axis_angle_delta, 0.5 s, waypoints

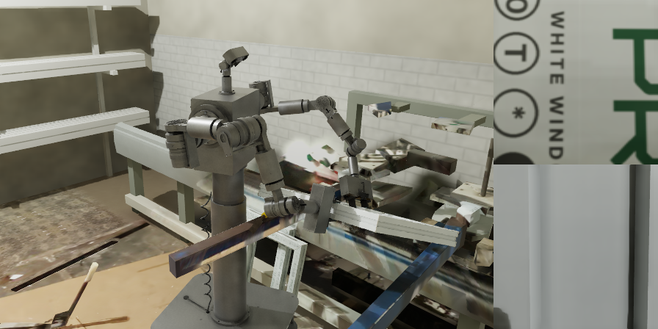R 511 -234 1170, 26 87 -41, 8 40 91, 52. L 559 124 1007, 29 -62 -73, -60 -71 37, 63. Base. Camera 755 -1623 1840, -35 87 -34, 93 37 0

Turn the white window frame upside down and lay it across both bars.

right position: -2.3 6.9 -9.1; rotation: 0.90 -0.21 -0.38 19.1; gripper: 1.2
left position: 3.1 9.1 2.5; rotation: 0.90 -0.21 -0.38 18.7; gripper: 2.3
base: 0.0 0.0 0.0
